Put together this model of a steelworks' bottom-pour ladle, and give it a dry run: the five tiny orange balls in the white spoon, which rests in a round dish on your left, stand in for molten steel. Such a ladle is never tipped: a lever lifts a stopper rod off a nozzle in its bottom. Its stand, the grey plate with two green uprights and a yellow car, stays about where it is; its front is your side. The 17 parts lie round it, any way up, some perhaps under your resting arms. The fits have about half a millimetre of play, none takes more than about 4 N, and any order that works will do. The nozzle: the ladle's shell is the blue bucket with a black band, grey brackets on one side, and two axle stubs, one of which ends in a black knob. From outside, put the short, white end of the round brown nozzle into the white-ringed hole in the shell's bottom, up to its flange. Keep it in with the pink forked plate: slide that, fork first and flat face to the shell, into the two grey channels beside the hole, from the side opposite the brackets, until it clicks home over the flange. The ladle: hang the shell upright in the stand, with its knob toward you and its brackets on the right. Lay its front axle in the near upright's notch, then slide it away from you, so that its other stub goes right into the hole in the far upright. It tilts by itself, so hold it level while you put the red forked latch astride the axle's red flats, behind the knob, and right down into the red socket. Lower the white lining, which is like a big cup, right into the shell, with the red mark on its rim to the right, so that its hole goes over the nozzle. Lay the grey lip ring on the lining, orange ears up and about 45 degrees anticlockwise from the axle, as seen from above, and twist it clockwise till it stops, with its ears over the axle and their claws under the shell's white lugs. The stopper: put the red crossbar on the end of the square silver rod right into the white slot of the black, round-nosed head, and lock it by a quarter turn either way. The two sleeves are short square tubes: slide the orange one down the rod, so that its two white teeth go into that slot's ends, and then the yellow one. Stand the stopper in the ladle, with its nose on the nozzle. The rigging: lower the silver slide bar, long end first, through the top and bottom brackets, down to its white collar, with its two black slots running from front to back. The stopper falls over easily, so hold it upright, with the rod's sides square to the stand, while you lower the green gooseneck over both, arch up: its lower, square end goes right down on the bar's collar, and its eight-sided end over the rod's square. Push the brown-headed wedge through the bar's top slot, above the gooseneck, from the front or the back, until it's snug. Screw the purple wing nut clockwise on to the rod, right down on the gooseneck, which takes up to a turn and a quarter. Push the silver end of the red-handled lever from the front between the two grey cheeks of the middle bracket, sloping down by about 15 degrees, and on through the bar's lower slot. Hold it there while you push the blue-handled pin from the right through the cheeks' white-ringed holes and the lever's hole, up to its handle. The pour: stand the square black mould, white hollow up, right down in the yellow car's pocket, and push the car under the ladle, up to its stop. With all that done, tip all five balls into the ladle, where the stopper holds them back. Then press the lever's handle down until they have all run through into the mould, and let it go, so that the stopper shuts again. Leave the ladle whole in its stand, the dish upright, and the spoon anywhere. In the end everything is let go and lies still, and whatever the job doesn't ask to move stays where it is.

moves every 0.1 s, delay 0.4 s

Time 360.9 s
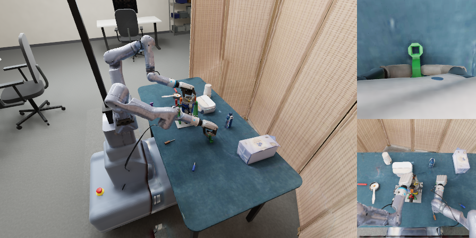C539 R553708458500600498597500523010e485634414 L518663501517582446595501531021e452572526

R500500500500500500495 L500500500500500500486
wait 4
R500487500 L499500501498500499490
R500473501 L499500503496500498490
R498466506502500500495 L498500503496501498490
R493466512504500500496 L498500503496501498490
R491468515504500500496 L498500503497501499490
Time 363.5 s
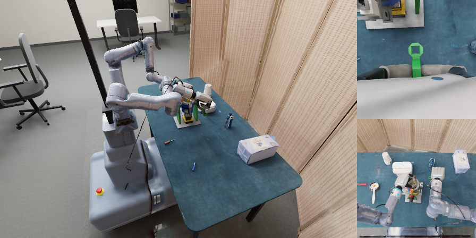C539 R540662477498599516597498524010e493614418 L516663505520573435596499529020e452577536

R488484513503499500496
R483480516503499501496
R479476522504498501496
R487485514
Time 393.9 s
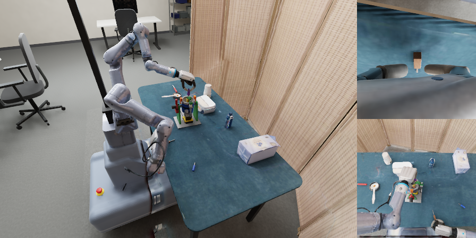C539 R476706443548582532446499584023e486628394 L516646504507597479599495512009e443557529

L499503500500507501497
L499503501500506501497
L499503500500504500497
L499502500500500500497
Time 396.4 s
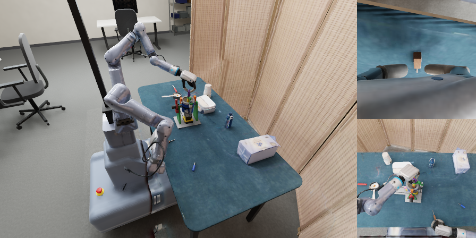C539 R476706443548582532446499584024e486628394 L516647504497597476595495469009e436562552

L500502504501511500497
L499501506499512502497e494573508
L498501503498516503497
L496502499497517504497
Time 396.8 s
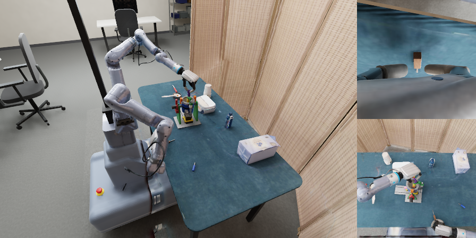C539 R476706443548582532446499584024e486628394 L516647503491597478583495445009e431578568

L496502499497510503497
L497500498498503502497
hold
hold
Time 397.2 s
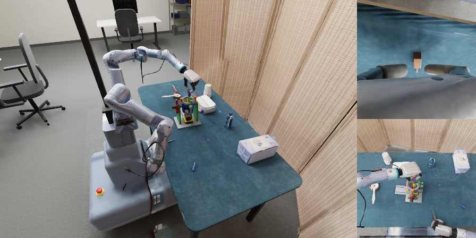C539 R476706443548582532446499584024e486628394 L517647505487598483569496428009e430605572

hold
L499500500500500500519
L499500500500500500519
L499501500501500500509
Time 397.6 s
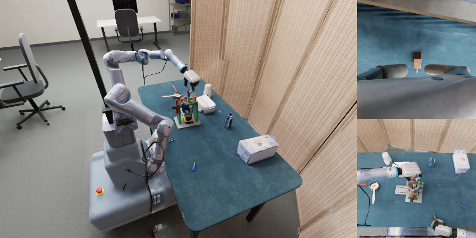C539 R476706443548582532446499584024e486628394 L516648504484597481565496424009e432608569

hold
hold
hold
L500500504499501499540
L499501507498502499540
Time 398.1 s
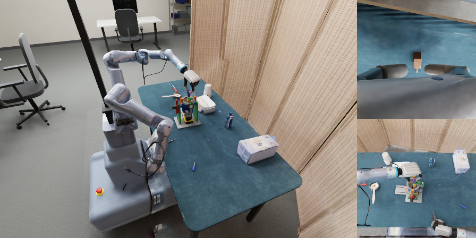C539 R476706443548582532446499584024e486628394 L516648504484597482565496424014e432608569

L498501507496501500522
L497501506496501499508
L498501506497501499500
L498502504495503497500
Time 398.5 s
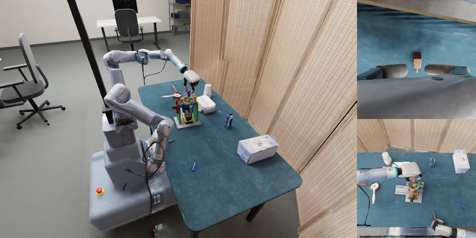C539 R476706443548582532446499584024e486628394 L516648506486597482564495423049e431609570

L499502502492506495500
L498502500493503498500
L498500499496500501500
L499499499
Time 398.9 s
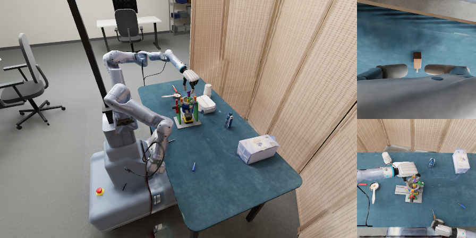C539 R476706443548582532446499584024e486628394 L515648508488597479562490422053e430613569

hold
L497499499
L495499499
L496500499
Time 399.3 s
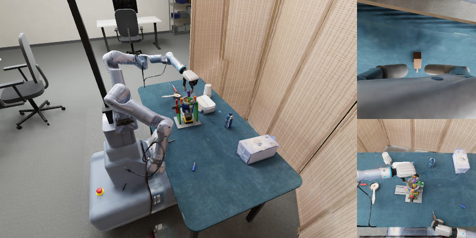C539 R476706443548582532446499584024e486628394 L515649509490596473559484421053e429617568

L498501499
L498501499
L498501500
L497500500
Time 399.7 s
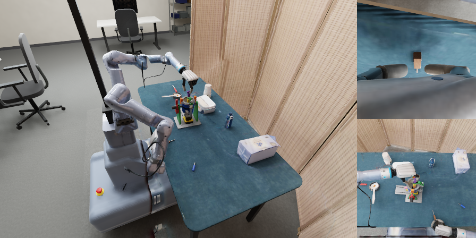C539 R476706443548582532446499584024e486628394 L514649508490596472559483421053e429617568

L497500500
L498501500
L498501500
L495501500
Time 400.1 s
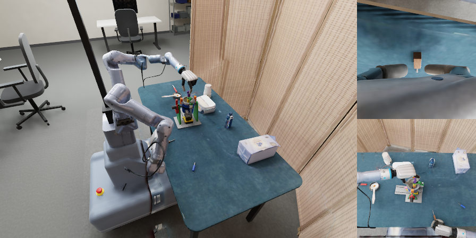C539 R476706443548582532446499584024e486628394 L513649507490595472559483421053e428618569

L493501501
L494501501
L495500502
L495500504
